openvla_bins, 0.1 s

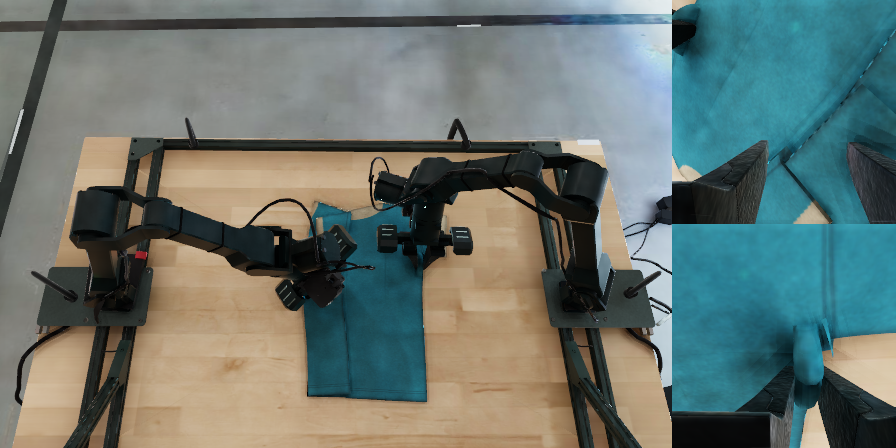R 176 86 1104, 0 74 67, 100 3 -3, 12. L -4 96 1071, 53 18 83, -66 70 27, 43. Camera 1051, 2 -42 -91

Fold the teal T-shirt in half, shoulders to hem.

128 128 128 128 128 128 0 125 129 128 106 132 106 175
